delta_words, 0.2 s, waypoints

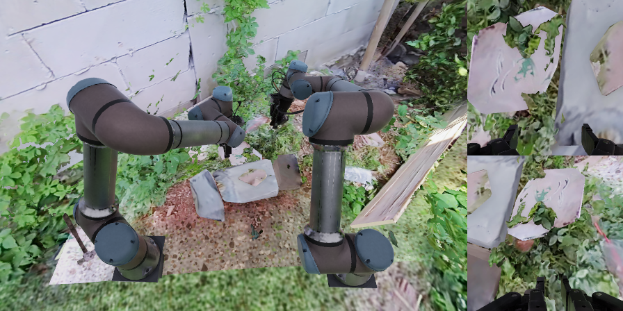R 181 1003 828, -26 93 -26, -39 15 91, 22. L -62 998 671, -3 98 -21, 31 -19 -93, 75. Camera 1123, -2 84 54, 100 2 0

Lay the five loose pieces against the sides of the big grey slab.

R right 113 up 11 near 6 tipaway 3 cw 20 open 24 L right 45 up 10 near 39 tipaway 3 cw 23 tipright 7 open 12
